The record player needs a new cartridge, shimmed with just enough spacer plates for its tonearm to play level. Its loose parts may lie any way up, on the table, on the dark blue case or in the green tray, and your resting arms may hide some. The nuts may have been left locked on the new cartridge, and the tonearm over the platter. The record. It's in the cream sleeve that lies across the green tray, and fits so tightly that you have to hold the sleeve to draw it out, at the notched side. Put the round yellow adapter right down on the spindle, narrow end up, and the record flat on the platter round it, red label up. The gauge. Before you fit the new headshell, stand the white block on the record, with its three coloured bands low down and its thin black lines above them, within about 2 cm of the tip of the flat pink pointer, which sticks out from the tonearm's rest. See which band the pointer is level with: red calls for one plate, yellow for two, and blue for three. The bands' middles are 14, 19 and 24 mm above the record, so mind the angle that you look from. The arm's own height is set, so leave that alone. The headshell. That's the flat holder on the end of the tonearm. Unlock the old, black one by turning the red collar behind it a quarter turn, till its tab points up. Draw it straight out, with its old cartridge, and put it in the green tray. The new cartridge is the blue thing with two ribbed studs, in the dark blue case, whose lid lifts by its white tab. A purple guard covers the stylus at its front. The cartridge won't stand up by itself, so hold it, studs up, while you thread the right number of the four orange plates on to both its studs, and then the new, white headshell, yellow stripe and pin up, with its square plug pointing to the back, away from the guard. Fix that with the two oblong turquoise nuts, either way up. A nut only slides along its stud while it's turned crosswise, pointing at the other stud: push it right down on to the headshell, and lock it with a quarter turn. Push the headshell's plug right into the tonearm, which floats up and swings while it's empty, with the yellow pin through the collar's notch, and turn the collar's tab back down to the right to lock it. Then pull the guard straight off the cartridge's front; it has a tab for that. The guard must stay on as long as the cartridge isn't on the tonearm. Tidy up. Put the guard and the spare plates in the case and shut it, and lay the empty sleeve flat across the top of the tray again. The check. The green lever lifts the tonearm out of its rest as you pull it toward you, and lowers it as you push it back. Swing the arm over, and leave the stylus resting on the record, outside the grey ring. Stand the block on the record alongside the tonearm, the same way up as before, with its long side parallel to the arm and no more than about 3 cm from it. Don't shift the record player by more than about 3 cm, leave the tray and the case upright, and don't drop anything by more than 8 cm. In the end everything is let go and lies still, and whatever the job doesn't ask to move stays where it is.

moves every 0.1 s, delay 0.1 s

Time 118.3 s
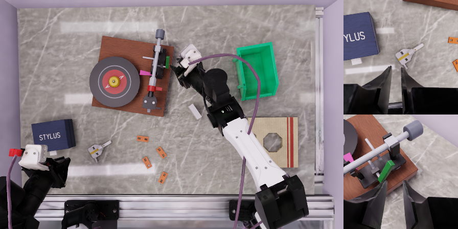C591 R496680292431530566570502572026 L416671216512576564599489494014

R495486502504498502500 L495485502503512507500
R499495500 L495484502504511507500
L495484502504511507500
L495485503504510507500
L497486505505509505500
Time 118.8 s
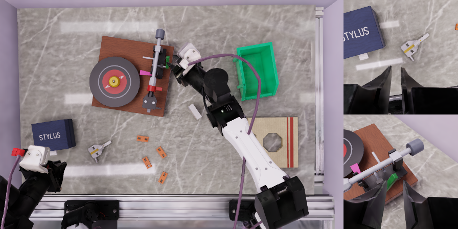C591 R495676293429526565568500573026 L413670214512580559599495486014

L499487507506507504500
L500488508507505503500
L500487509507504502500
L500487510508503502500
L499487510508503502500
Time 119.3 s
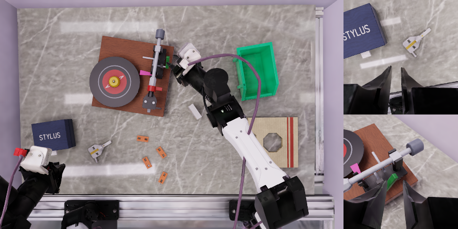C591 R495676293429526565568500573026 L413670213513581557598497482014

L500488510507503501500
L500490509507502501500
L500492507506501500500
L500495505504500500500
L500498502
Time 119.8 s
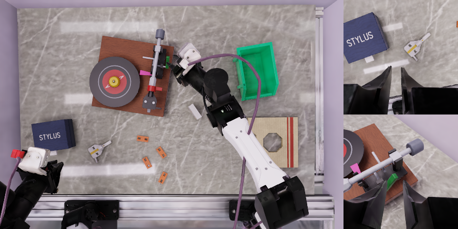C591 R495676293429526565568500573026 L413667215513578561598500479014

hold
L500502500
L500502499
L500502499
L500503499
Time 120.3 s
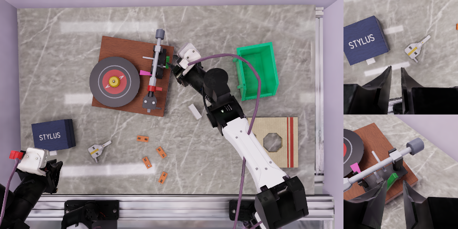C591 R495677293429527565568501573026 L413666216513577563598500479014

L500502499
L500502499
L500502499
L500502499
L500502499
L500502499
L500502499
R500498500 L500502499
R500498500 L500502499
R495498503 L500502499
R491498507
R487499510 L500502499
R483499514
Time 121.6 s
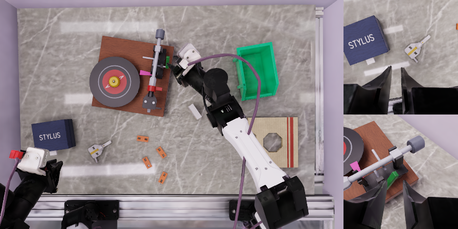C591 R495677293429528565568501573026 L413666216513577563598500479014

R482503515
R484514515
R489523509497501499500
R492524504496501499500
R494520501497501499500
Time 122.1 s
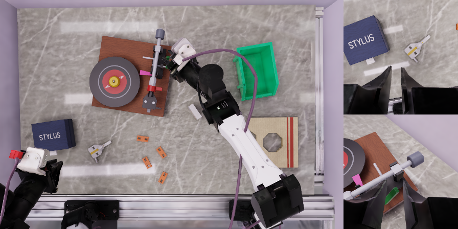C591 R491673296429524566568499574026 L413666216513577563598500479014

R494517499
R494517495
R494517492
R494515489
R494508489
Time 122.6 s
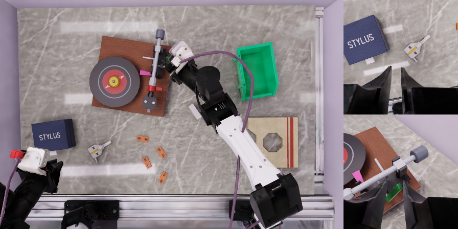C591 R490677294430527566568499573026 L413667215513577562598500479014

R492501487
R490496485
R489493489501498503500
R488491490502498503500
R487491489502498503500
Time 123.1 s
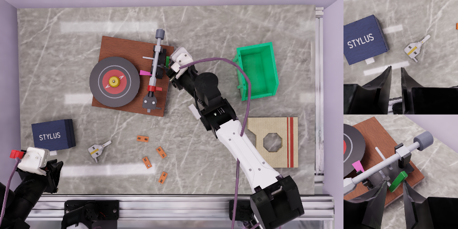C591 R492680291432530567570500571026 L413667215513577562598500479014

R487491488502497503500
R487490487502497503500
R487490488503497504500
R487491488503497504500
R488490492503497504500
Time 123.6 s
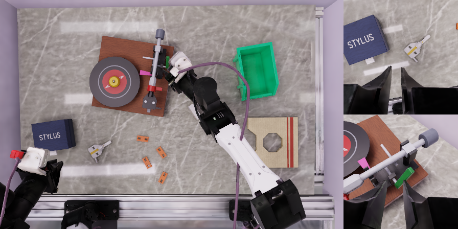C591 R491680287432531566570500572026 L413667215513577562598500479014

R492490497503499503500
R495490501503499503500
R495490501502499503500
R495491501502499503500
R495491501502499503500
R495491501502499503500
R496492501502499503500
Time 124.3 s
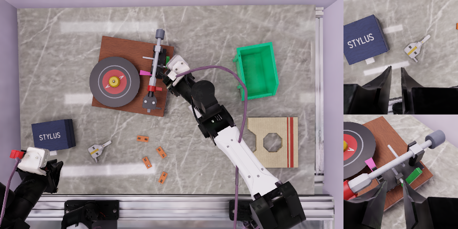C591 R489680286431529566569500572026 L413667215513577562598500480014

R496494500
R497496500
R498498500
hold
hold
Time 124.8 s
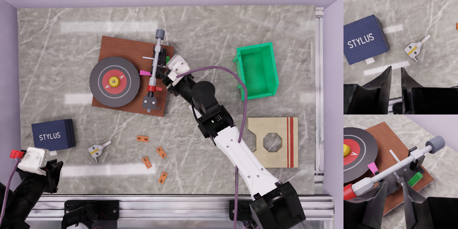C591 R488678286429527566568501573026 L413667215513577562598500480014

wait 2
R506499496
R513498492
R519497491500497499500
R523497492500492499500
R519500503500486499500
R518508513499481497500
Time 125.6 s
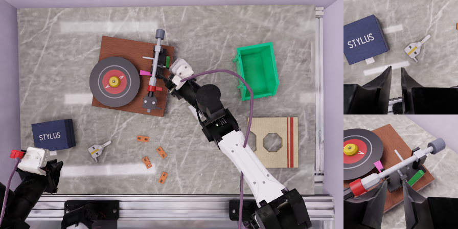C591 R490674283426524563565501576026 L413667215513577562598500480014

R512514511498484496500
R504517512498482496500
R502530507495482495500
R502537508493482494500
R504538505493486494500
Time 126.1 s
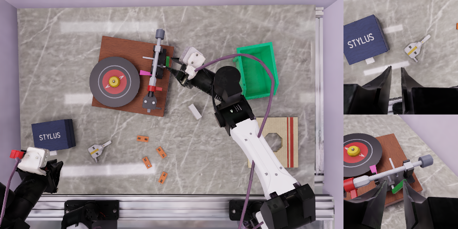C591 R493668288415520549550497587026 L413667215513577562598500480014

R508535505493489495500
R507532505493489495500
R505529507494488496500
R506531509494488496500
R508534507493489496500
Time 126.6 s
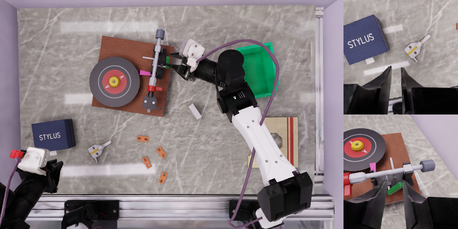C591 R493668291409521537537496593026 L413667215513577562598500480014

R508535503492492496500
R506534500492495496500
R506533498492497496500
R505530500493498496500
R505530501493499496500
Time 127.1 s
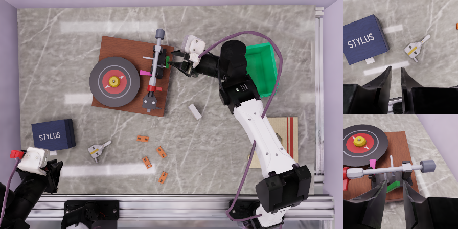C591 R494670292407522530530496595026 L413667215513577562598500480014

R505529502493499497500
R505528502493500497500
R505522501494500498500
R504509500
R501497500
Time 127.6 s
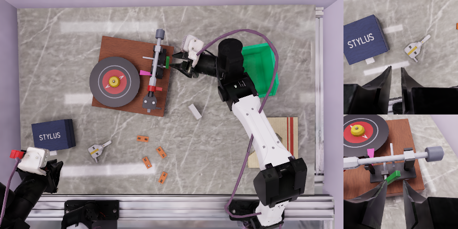C591 R495679292408527527529502596026 L413667215513577562598500480014

R499491500
R498491500
R498492500
R499492500
R499493500
